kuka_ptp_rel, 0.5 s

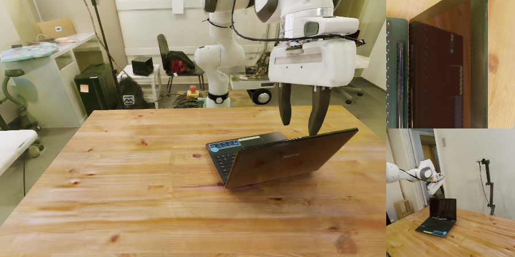R joints -1 17 9 -84 -3 121 -47, 728 85 234, 32 6 -95, 93 18 32, 80. Camera 1103 -141 489, -82 -1 -57, 1 100 -3

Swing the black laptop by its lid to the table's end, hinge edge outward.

PTP_REL {A1 -0.65, A2 -4.60, A3 0.07, A4 -10.42, A5 0.76, A6 3.24, A7 0.06}
GRIP(32.0)
